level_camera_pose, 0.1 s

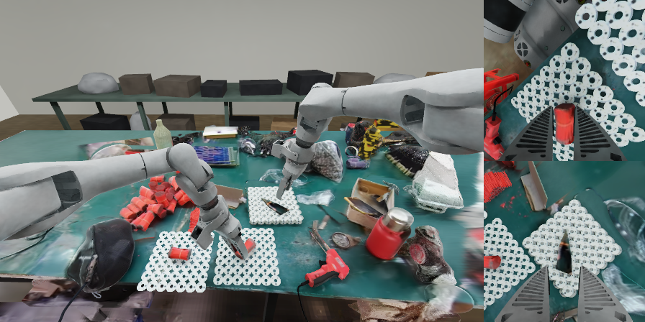R 165 536 587, -14 98 11, 63 0 78, 57. L -9 634 388, 36 93 -6, -70 31 64, 38. Base. Camera 666, 0 55 83, 100 0 0
R541634397486598511563500578057 L498659347536593494430531564038 B500500500

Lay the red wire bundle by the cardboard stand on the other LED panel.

R541634397486598511563500578058 L498658347536593494430531565052
